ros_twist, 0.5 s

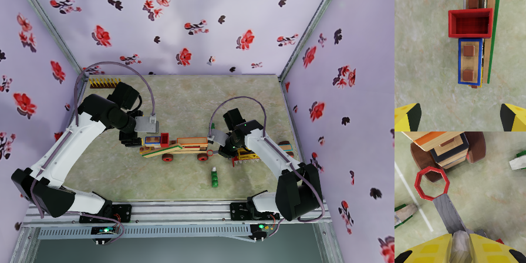R 236 -182 93, 12 24 -96, 92 -40 1, 14. L 256 145 225, 20 -24 -95, -98 -2 -20, 70. Camera -121 -44 912, 48 -3 -88, -2 -100 2

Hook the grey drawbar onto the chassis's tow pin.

right_twist: {linear: {x: 0.008, y: 0.007, z: 0.029}, angular: {x: 0.10, y: 0.01, z: 0.00}}
right_gripper: {position: 0.000}
left_twist: {linear: {x: 0.000, y: 0.000, z: 0.000}, angular: {x: 0.00, y: 0.00, z: 0.00}}
left_gripper: {position: 0.070}
